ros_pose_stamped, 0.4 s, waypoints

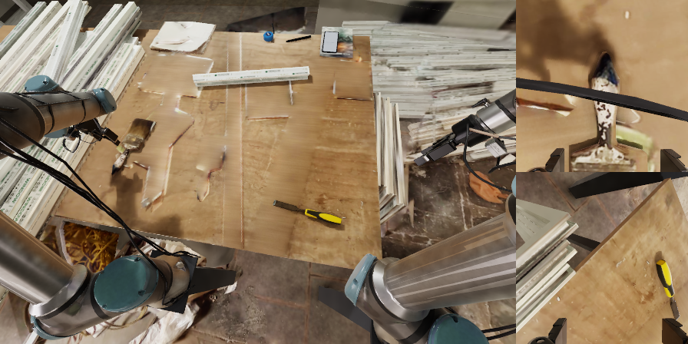R 480 -400 209, -20 48 -85, -68 56 47, 87. L 470 780 114, 0 0 -100, 14 99 0, 87. Camera 73 8 859, 41 14 -90, 16 -98 -8
right_pose: {position: {x: 0.4799, y: -0.4002, z: 0.2092}, orientation: {x: -0.383, y: 0.883, z: 0.269, w: 0.005}}
right_gripper: {position: 0.0872}
left_pose: {position: {x: 0.4697, y: 0.7799, z: 0.1143}, orientation: {x: -0.071, y: -0.997, z: -0.001, w: 0.002}}
left_gripper: {position: 0.0868}

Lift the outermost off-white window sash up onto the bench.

right_pose: {position: {x: 0.5720, y: -0.4427, z: 0.1350}, orientation: {x: -0.220, y: 0.889, z: 0.401, w: 0.013}}
right_gripper: {position: 0.0876}
left_pose: {position: {x: 0.4698, y: 0.7799, z: 0.1141}, orientation: {x: -0.072, y: -0.997, z: -0.001, w: 0.001}}
left_gripper: {position: 0.0872}
